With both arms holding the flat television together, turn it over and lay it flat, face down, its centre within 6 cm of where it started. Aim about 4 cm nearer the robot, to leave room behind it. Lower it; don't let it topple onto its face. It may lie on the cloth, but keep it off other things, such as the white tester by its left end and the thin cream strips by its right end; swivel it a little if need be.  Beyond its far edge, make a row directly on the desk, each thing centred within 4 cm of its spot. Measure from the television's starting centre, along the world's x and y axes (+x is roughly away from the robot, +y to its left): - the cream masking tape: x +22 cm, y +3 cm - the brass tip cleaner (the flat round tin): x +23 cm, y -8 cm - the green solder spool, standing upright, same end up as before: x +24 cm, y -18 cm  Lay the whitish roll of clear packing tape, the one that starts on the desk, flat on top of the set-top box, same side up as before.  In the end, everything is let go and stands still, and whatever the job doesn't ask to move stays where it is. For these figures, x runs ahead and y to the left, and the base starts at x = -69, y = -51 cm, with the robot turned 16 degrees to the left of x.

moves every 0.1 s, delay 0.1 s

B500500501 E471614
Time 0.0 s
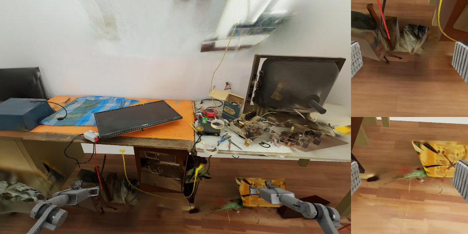C530 R608686392500566575600498501082e611634256 L391687390500567574600500501081e389634255 E499536

R497502498 E471613
R497502498 E490568
R498501499 E500518
hold
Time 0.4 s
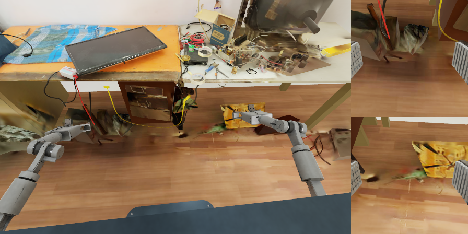C553 R590684401493566575599498512082e607632266 L374685377492567574599500511081e386632242 E494552

hold
R498496496499497500483 L503494499500503500483
R497491494499494500483 L505489497500506500483
R499489495500494500487 L503489496500506500487
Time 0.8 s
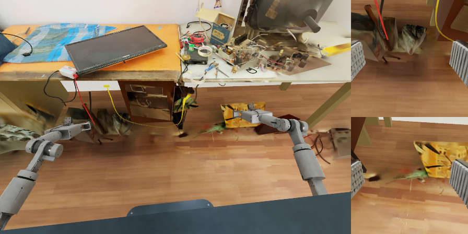C553 R589681400489566574599498517061e612631266 L376682376496567574600499506061e381631241 E494553

R499489495500494500500 L503489496500506501500e470493496
R498489494500493500505 L504488496500507501505e467491496
R499489495500493499500 L506488495500508501500
R499489494499493499500 L504487496500507500500
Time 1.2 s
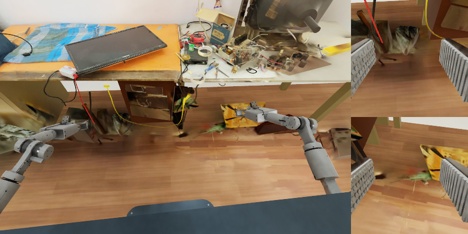C553 R589677399482566573597498525063e619629266 L378678375503567574600500497062e373628240 E494553

R499491495500494500500 L503490497500505500500
R499491495500494500500 L503490497500505501500
R499490494499494500500 L505489496500506500500
R499489495500493499500 L505488496500507500500
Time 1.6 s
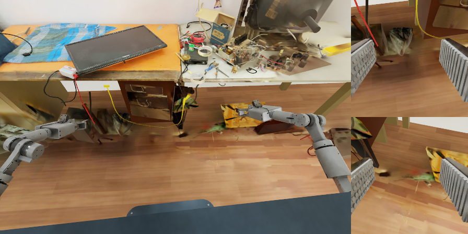C553 R588672397475566571594499534063e628626267 L380673373509567574599499488062e366626239 E494553

R498489495500493499500 L504488496500507500500
R499489495499494500500 L503488496500506501500
R499489495500494500500 L503488496500506501500
R499489494500493500500 L505487496500507500500
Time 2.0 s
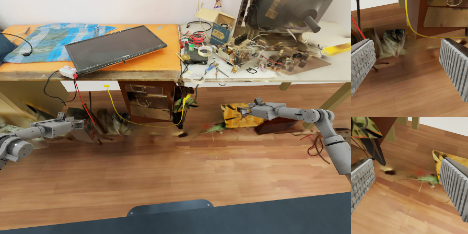C553 R587667395469566568590498543063e636623269 L382668372516567573598500478062e358622239 E494553

R499490493499493500500 L504488496500507500500
R499489494499493499500 L504488496500507500500
R499489495500494499500 L503489496500506501500
R499489495500494500500 L503488496500506501500
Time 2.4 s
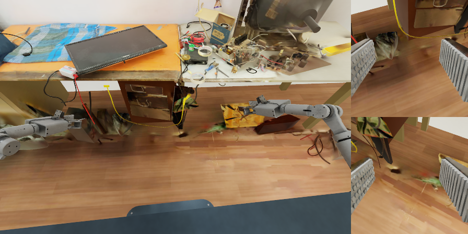C553 R586662392462566565585498552063e643618271 L384663370524567570595500468062e350618240 E494553

R498490494499493500500 L505488496500507500500
R499489495500493499500 L504487496500507500500
R499489495500493499500 L504488496500506500500
R499490494499494500500 L504488497500506501500
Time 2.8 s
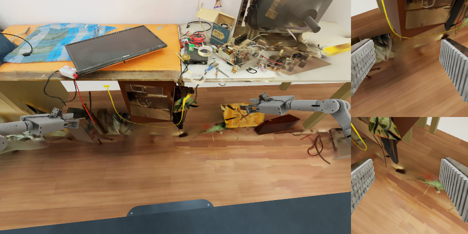C553 R585656390455567559579498561063e649614274 L387657367531567567591500458062e343612241 E494553

R499490494500494500500 L504488496500506501500
R499489494500493500500 L504487497500506500500
R499489495499493500500 L504488496500507500500
R499489495500493499500 L504488496500507500500
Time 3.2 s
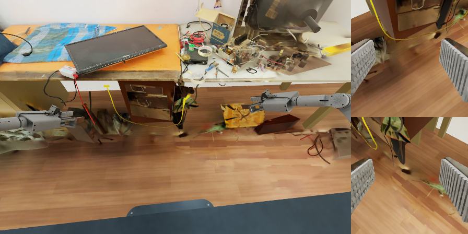C553 R584651387449567554572498569063e654609276 L389652366538567563586499449062e337608243 E494553

R499489494500494499500 L504488497500506500500
R499489494499494500500 L504487497500506501500
R498489495499493500500 L504487496500507501500
R498489494500493500500 L504487496501507500500
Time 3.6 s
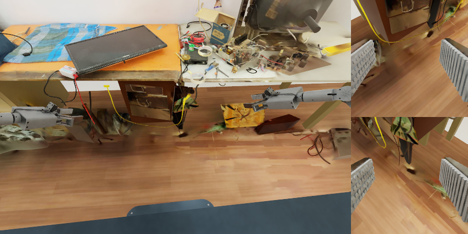C553 R583647385445567550566499575063e658606278 L391648364543568560581500442062e333603245 E494553

R499488494500493500500 L505487496500507500500
R499490495499494500500 L504489497500506500500
R499489495500494500500 L504488498501506500500
R498489494500493500500 L504488496500506500500
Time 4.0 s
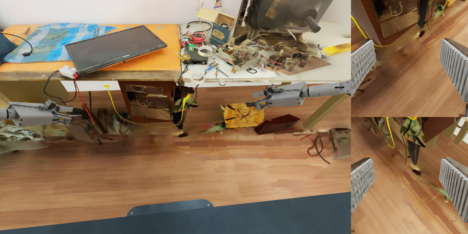C553 R583641383440567543557499582063e661601282 L394642362550568554574499433062e329598248 E494553

R499489495499493499500 L504487496500507501500
R499488495500493499500 L505487497500507501500
R499489495500494500500 L504487497500506500500
R498490494499494500500 L504488497500506500500
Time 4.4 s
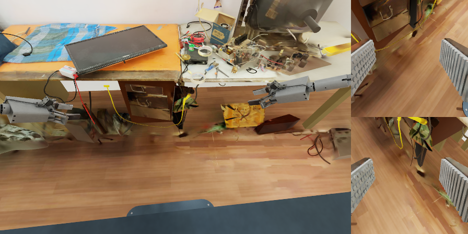C553 R582636381436567537549499587063e663598285 L396637360555568549567500425062e327594252 E494553

R498489494500493500500 L504488497500506500500
R499488495500493500500 L505487497500507500500
R498488495499494500500 L505487496500507500500
R498489496500494500500 L504487497501506500500
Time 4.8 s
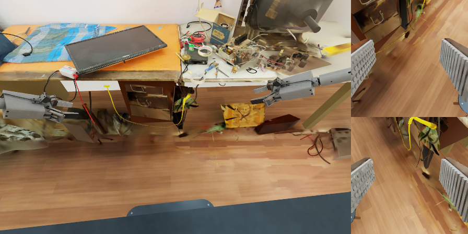C553 R581632379433568531541499591063e664595288 L398633358559568543560499420062e325592255 E494553

R499489495500493500500 L504487497501506500500
R499488494500493500500 L505487497500506500500
R498488494500493500500 L505487497500507500500
R498488495499494500500 L505487497500507500500
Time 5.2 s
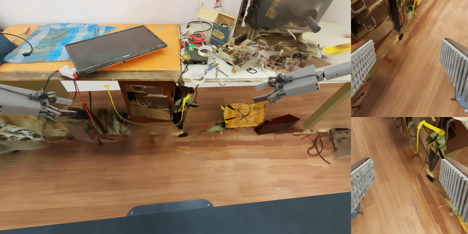C553 R581626376430567523530499595063e665591293 L400627356564568536550499413062e324589259 E494553

R499489495500494499500 L504487498500506500500
R499489495500493499500 L504487497501506500500
R499488495499493500500 L505487497501506500500
R498488495500494500500 L505488497500506500500
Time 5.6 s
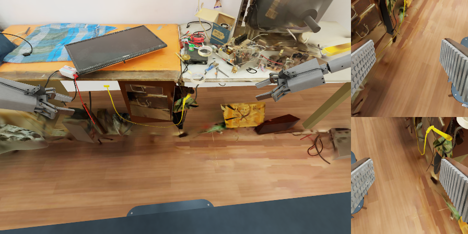C553 R580621374428568516521499598063e666587297 L402622354567568530542499409062e324587263 E494553

R498488495500493500500 L505487497500507500500
R499489495500493500500 L504487497500507500500
R499488495500494500500 L504487497500506500500
R498488494500494500500 L505487497501506500500
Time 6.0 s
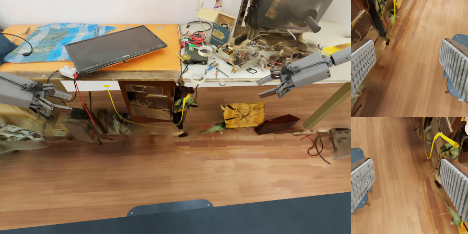C553 R580616372427568510512499599063e665584301 L404617353569568524534499406062e324585268 E494553

R498488494500493500500 L505487496501507500500
R499488495499493500500 L505487497500507500500
R499489496499494500500 L505488497500506500500
R499489496500494500500 L505488497500506500500
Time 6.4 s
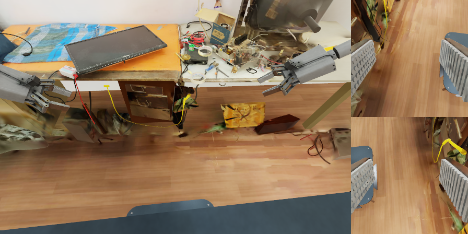C553 R579611370426568502503499600063e665580305 L406612351571568517524500403062e325582273 E494553

R498488494500493500500 L505487496500507500500
R498487494500493500500 L505487497501507500500
R499489496500494500500 L504489498500505500500
R499492497500496500500 L503491498500504500500
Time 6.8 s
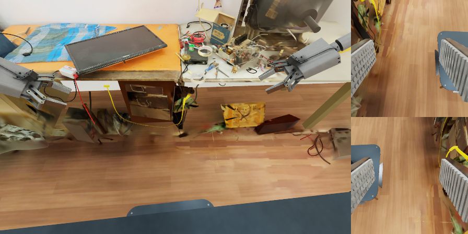C553 R578606368427568495492499600063e664577310 L408606349573568510514499401062e326580278 E494553

R499493496500496500500 L503492498500504500500
R500496497 L502495499
L501498501
hold
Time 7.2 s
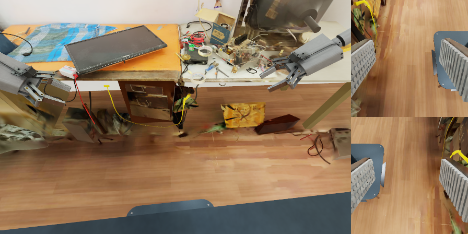C553 R578604367427568493490499599063e663576311 L408605349573568508511499401062e327579281 E494553

hold
B504503500
B509505500
B513507499
B516509499
B516509499
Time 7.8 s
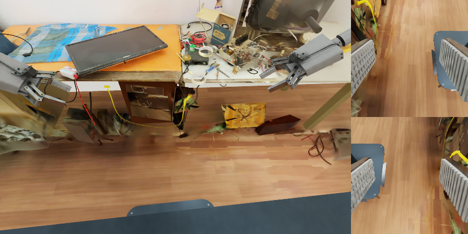C553 R580605366427568493490499600063e665576309 L410605349573568507510499401062e328579282 E494553

B516509499
B516509499
B516509500
B516509499
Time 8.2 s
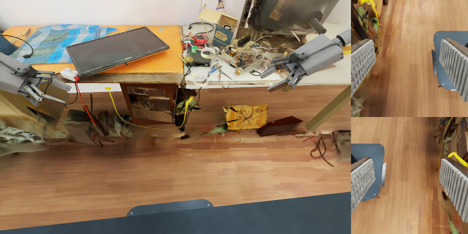C552 R580604367427568493490499599063e665575310 L410604349573568507511499401062e328579281 E494553

B516509499
B516509499
B516509499
B516509499
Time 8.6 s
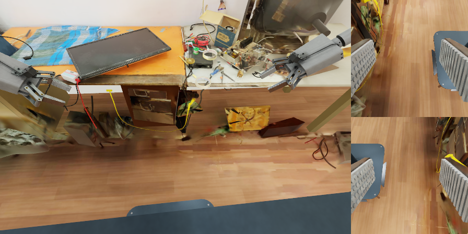C553 R578603365427568493489499599063e663574309 L408603347573568508511499401062e327578278 E494553

B516509499
B516509499
B516509499
B516509499
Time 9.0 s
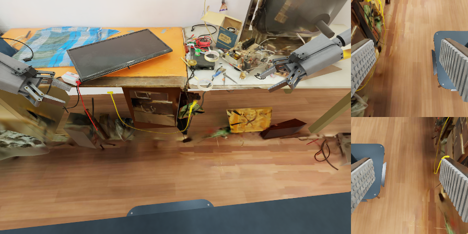C552 R581605370427568493490499600063e666576313 L411605354573568507510499401062e329579286 E494553

B516509499
B516509499
B516509499
B516509499
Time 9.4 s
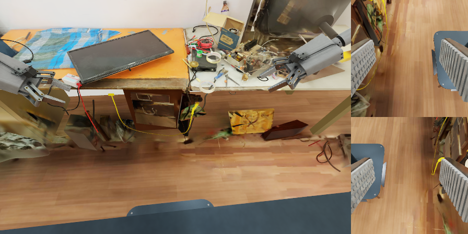C553 R579604368427568493490499600063e663575311 L409604352573568507510499401062e327579284 E494553

B516509499
B516508499
B516508499
B516509498
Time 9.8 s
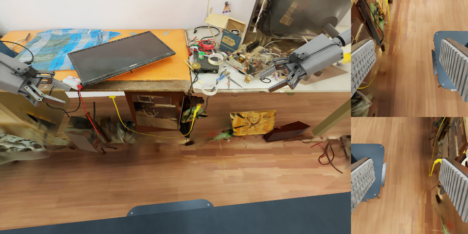C553 R581604367427568493490499599063e666575310 L412604349573568507511499401062e330578281 E494553

B516509499
B516509499
B516509499
B516509499
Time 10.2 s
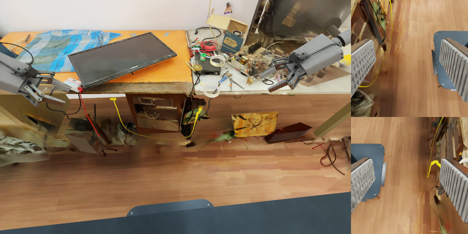C552 R574602367427568492488499599063e660573312 L405602346573568509513499401062e324576277 E494553

B516509499
B516509499
B516509499
B516509499
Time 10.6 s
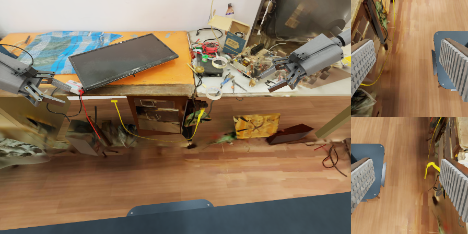C553 R579602368427568493490499600063e664573311 L409602351573568507510499401062e327577284 E494553

B516509498
B516509499
B516509499
B516509499
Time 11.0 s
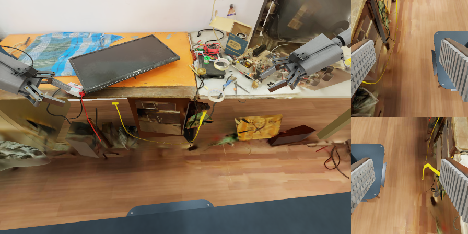C553 R583605368427568493490499599063e668576312 L413605350573568508511499401062e331580282 E494553

B516509499
B516509499
B516509499
B516509499
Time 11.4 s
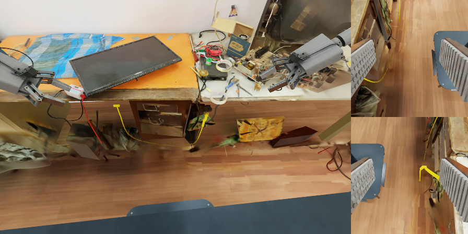C553 R579601363427568493490499600063e664572306 L409601346573568507510499401062e327575279 E494553

B516509498
B516509498
B516509499
B516509499
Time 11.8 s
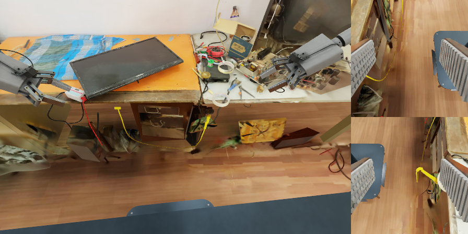C552 R582599369427568493490499599063e667570313 L412599352573568507511499401062e330574284 E494553

B516509499
B516508499
B516508499
B516509499
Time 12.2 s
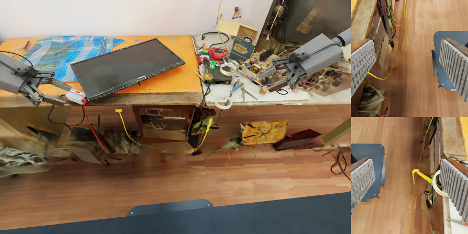C552 R582601369427568492488499599063e668572314 L413601349573568508512499401062e332576280 E494553

B516509499
B516509499
B516509499
B516509499
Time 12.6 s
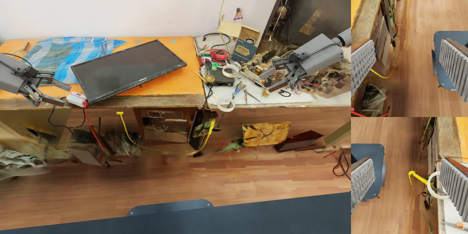C552 R580597367427568492488499599063e666568312 L411597347573568509512499401062e330571277 E494553

B516509499
B516509499
B516509498
B516509499
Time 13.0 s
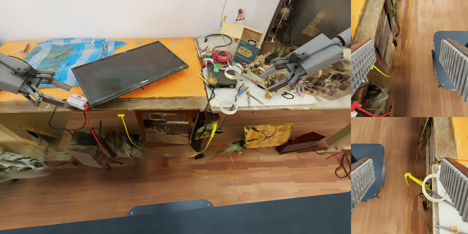C553 R579604365427568493490499599063e664575309 L409604347573568508511499401062e327579279 E494553

B516509499
B516509499
B516509499
B516509499
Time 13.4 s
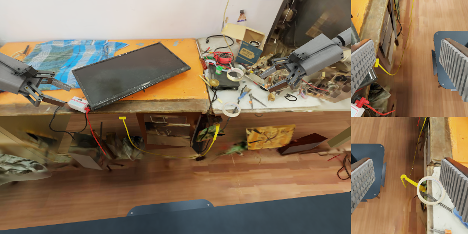C553 R579603366427568493490499599063e664574310 L409603349573568507511499401062e327578281 E494553

B516509499
B516509499
B516509499
B516509498
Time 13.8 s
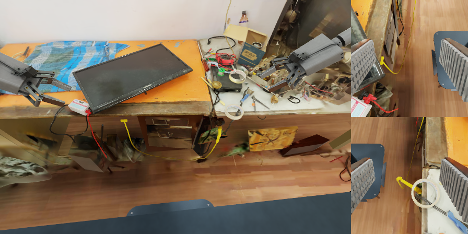C552 R580601368427568493489499599063e665572312 L410601350573568508511499401062e329576282 E494553

B516509498
B516509499
B516509499
B516509499
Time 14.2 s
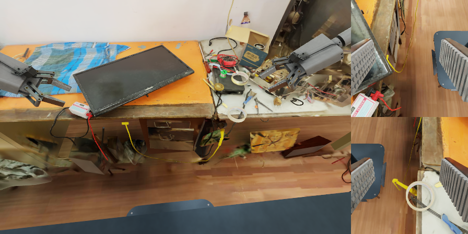C553 R583605365427568493490499599063e668576309 L413605348573568507511499401062e331580280 E494553

B516509499
B516509499
B516509499
B516509499
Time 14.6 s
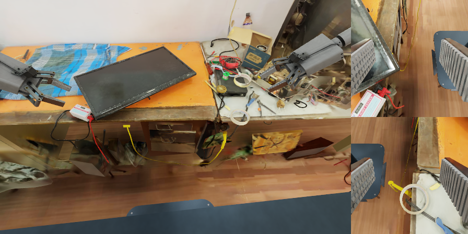C552 R579602368427568493490499599063e664573312 L409602351573568507511499401062e327577283 E494553

B516509499
B516508499
B516508499
B516509498
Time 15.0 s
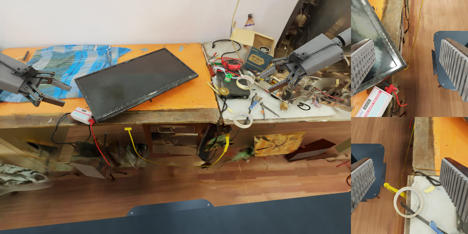C553 R581601368427568493490499599063e666573312 L412601351573568507511499401062e330576283 E494553

B516509499
B516509499
B516509499
B516509499
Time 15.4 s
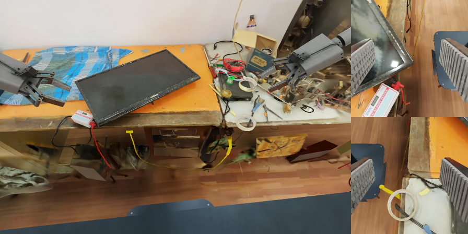C553 R575601364427568494490499600063e660572307 L405601348573568507510499401062e323576280 E494553

B516509499
B516509499
B516509499
B516509498
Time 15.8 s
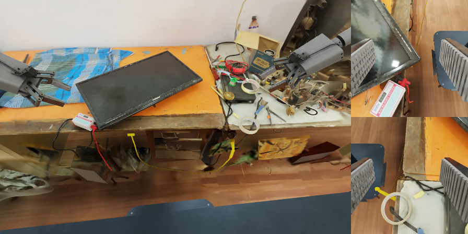C553 R577602362427568493490499599063e662573305 L407602344573568507511499401062e326576276 E494553

B516509499
B516509499
B516509499
B516509499
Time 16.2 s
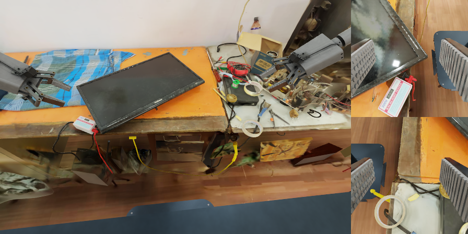C553 R580604368427568493490499599063e664575312 L410604351573568507511499401062e328579283 E494553

B516509499
B516509499
B516509499
B516509499
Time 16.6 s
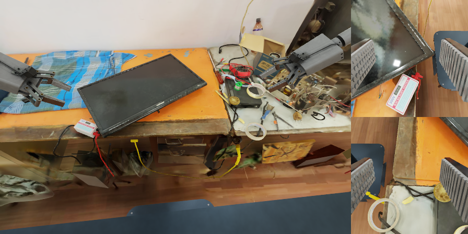C553 R579600368427568493490499599063e665571311 L410600350573568507511499401062e328575282 E494553

B516509499
B516509499
B516509499
B516509499
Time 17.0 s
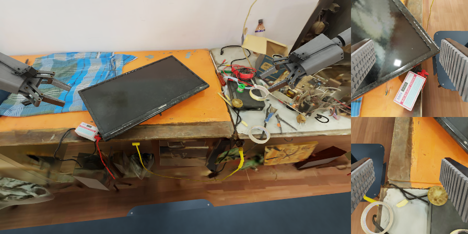C552 R578602366427568493490499600063e662573309 L408602349573568507510499401062e325577282 E494553

B516509499
B516509499
B516509498
B516509499
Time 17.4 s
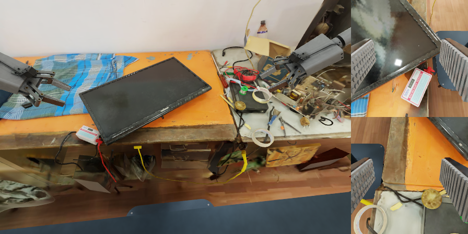C553 R580602367427568494491499600063e665574310 L410603352573568507510499400062e328577285 E494553

B516509499
B516509499
B516509499
B516509499
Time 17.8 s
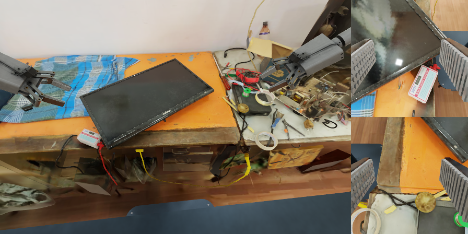C553 R580601365427568494491499600063e665572308 L410601351573568506509499400062e328576284 E494553

B516509499
B516508499
B516508499
B516509499
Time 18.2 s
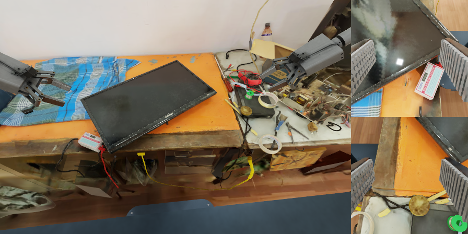C553 R585604364427568493490499599063e670575307 L415604347573568507511499401062e333578279 E494553

B516509499
B516509499
B516509499
B516509499
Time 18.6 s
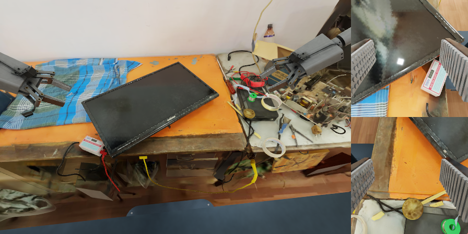C553 R579603365427568494492499600063e663574307 L408603351573568506509499400062e325578285 E494553

B516509498
B516509498
B516509499
B516509499
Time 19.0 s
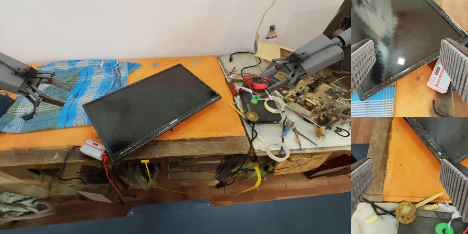C553 R579603364427568493490499600063e664574308 L409603348573568507510499401062e327578280 E494553

B516509499
B516509499
B516509499
B516509499
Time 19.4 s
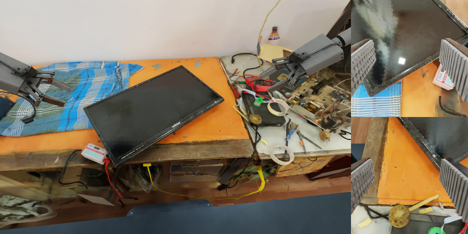C553 R581603366427568493489499599063e666574310 L411603348573568508511499401062e330578280 E494553

B516509499
B516509499
B516509499
B516509499
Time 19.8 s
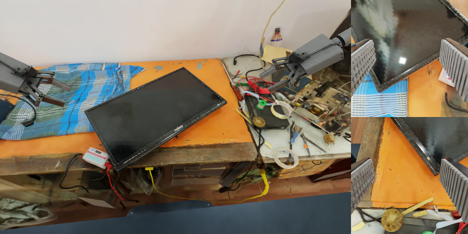C553 R580603367427568493490499600063e664574310 L410603350573568507510499401062e328578282 E494553

B516509499
B516509499
B516509499
B516509498
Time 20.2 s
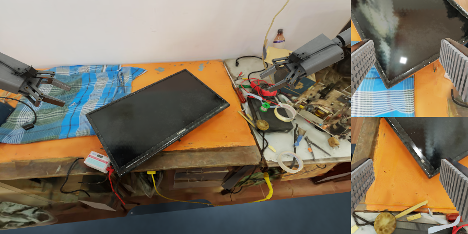C553 R581600369427568493489499599063e666571313 L411600351573568508511499401062e330575283 E494553

B516509498
B516509499
B512506499
B508504499
